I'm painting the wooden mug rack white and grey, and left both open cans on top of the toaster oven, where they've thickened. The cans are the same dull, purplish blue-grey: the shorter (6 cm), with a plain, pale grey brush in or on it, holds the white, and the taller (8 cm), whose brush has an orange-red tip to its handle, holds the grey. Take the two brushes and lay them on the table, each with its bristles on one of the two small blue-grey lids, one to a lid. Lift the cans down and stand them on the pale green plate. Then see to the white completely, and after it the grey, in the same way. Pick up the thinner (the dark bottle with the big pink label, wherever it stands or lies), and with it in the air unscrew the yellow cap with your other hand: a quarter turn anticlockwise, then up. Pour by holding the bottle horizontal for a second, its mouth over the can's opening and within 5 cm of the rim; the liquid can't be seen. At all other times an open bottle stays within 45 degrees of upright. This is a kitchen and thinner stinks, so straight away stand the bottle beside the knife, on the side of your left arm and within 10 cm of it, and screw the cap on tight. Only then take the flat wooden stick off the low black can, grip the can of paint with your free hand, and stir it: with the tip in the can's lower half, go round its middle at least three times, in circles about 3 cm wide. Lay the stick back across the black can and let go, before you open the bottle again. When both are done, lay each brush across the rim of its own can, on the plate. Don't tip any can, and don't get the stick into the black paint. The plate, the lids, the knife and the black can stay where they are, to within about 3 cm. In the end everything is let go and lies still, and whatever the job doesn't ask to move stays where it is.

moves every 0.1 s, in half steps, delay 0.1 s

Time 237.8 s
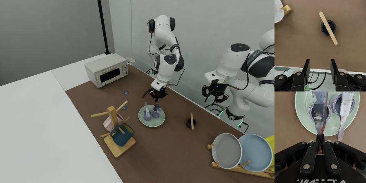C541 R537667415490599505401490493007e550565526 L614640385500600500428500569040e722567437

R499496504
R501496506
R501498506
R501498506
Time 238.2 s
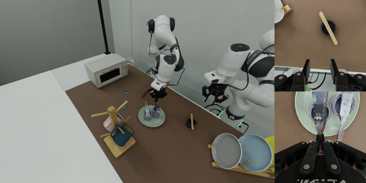C541 R537666415490599505401490493007e550565526 L614640385500600500428500569040e722567437

R499498504
R499498504
R499498504
R500512503502498501493
R499526502502496504493
R499534502502496504493
R499542502
R501542498
R502538494
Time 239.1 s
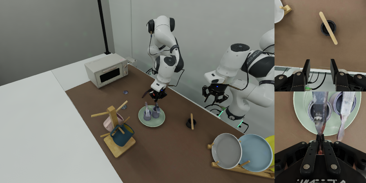C541 R537669416489599507401489491007e550565525 L614640385500600500428500569040e722567437

R503530492
R501522491
R501518491
R501514491
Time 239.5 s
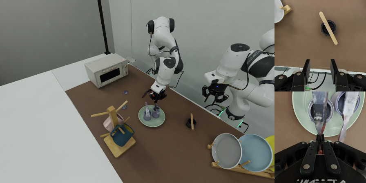C541 R537671416489599507401490491007e549566524 L614640385500600500428500569040e722567437

R501514491
R501514491
R502514494
R502512497
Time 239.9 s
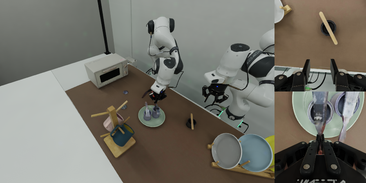C541 R537672416489599506401489490007e549566524 L614640385500600500428500569040e722567437

R501506498
hold
hold
hold
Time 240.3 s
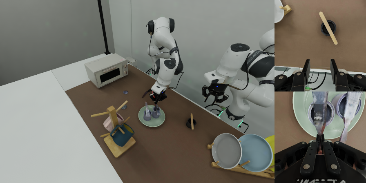C541 R537673415488599505401489490007e549566524 L614640385500600500428500569040e722567437

hold
R499502502502502501526
R499500502502500501526
R499500502502500501526
